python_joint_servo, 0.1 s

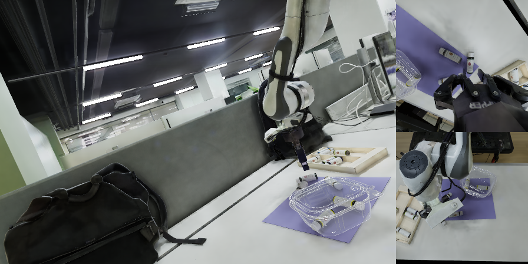R joints -13 39 1 -108 1 146 128, 611 -138 65, -1 1 -100, 61 -79 -1, 42. Camera 70 576 393, 86 -51 -6, -49 -79 -37
arm.servo_j([-0.226, 0.684, 0.009, -1.881, 0.016, 2.547, 2.239])
arm.gripper.move(0.042)

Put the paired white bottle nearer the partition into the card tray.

arm.servo_j([-0.219, 0.764, 0.004, -1.854, 0.010, 2.605, 2.239])
